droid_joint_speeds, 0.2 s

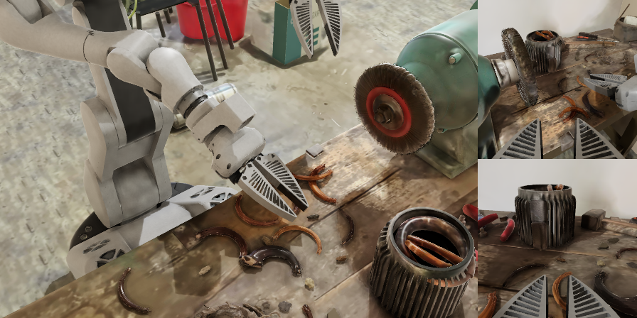R joints -60 -9 -25 -108 10 -26 -17, 616 -36 41, 91 18 -37, 19 -98 -1, 23. L joints 87 33 -28 -160 -50 65 -1, 431 174 180, 74 -37 -56, -45 -89 0, 39. Base. Camera 1091 -493 770, -59 43 -69, 58 81 0

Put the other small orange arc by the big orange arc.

[-0.01, 0.00, -0.02, 0.01, -0.02, 0.00, -0.01, 0.80, 0.00, 0.00, 0.00, 0.00, 0.00, 0.00, 0.00, 0.67, 0.000, 0.000, 0.00]
